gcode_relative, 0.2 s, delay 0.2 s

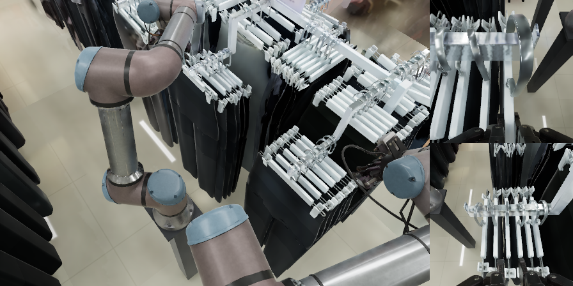R 417 -116 1322, 0 47 -88, 100 1 0, 21. L 343 656 1180, -1 -43 -90, -100 1 0, 13. Camera -163 -208 2127, 34 43 -84, 79 -62 0

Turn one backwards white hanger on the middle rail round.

T1 G91 G1 X0.0 Y0.0 Z0.0 A0.0 B0.0 C0.0 S20.3
T2 G91 G1 X-5.4 Y3.6 Z0.1 A0.0 B0.0 C1.5 S0.3
